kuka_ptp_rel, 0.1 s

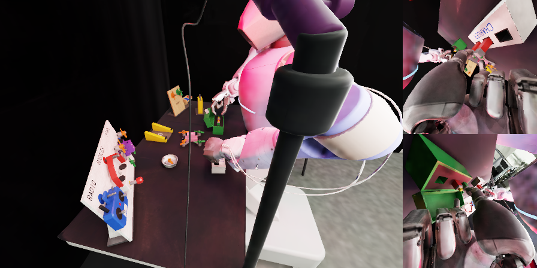R joints 112 -86 -62 124 -89 -23 5, 271 -168 98, -3 63 -77, -100 -5 0, 30, tips -52 -69 199, -48 -107 199, -28 -75 101, -8 -76 93, 11 -84 84. L joints 30 -89 16 124 -88 -25 3, 261 181 92, -4 -66 -75, 100 4 -9, 27, tips -48 77 195, -46 112 194, -28 79 96, -7 80 91, 13 87 82. Camera 236 816 597, 12 -82 -55, -99 -15 0

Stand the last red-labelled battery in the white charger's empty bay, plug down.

R: PTP_REL {A1 0.09, A2 -0.02, A3 0.04, A4 0.12, A5 -0.23, A6 0.20, A7 -0.29}
R: GRIP(32.1)
L: PTP_REL {A1 0.18, A2 -0.78, A3 0.21, A4 0.42, A5 0.77, A6 0.23, A7 0.41}
L: GRIP(30.0)
